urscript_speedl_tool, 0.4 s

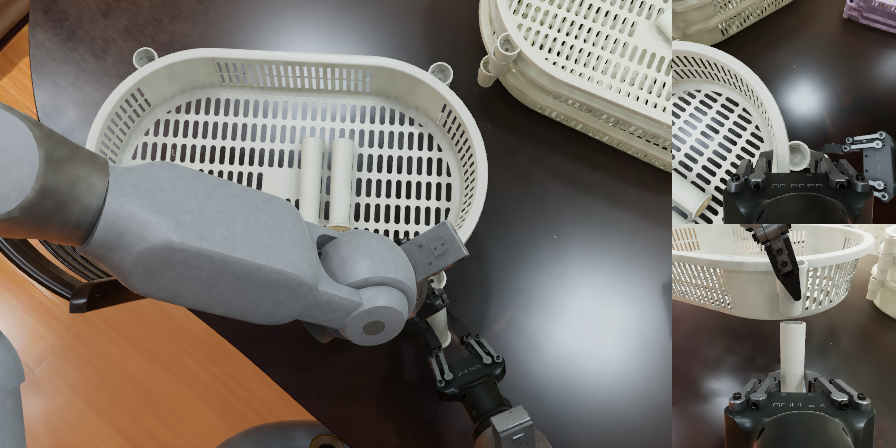R 133 1113 138, -32 52 79, 92 0 38, 27. L 116 1016 177, 33 93 19, 47 2 -88, 41. Camera 1194, 0 97 23, 100 0 0

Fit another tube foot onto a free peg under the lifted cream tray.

speedl(in_tool([0.022, -0.001, 0.004, -0.01, 0.04, -0.03]), a=5) # right
rq_move(255) # right
speedl(in_tool([0.000, 0.000, 0.001, 0.00, 0.00, 0.00]), a=5) # left
rq_move(255) # left
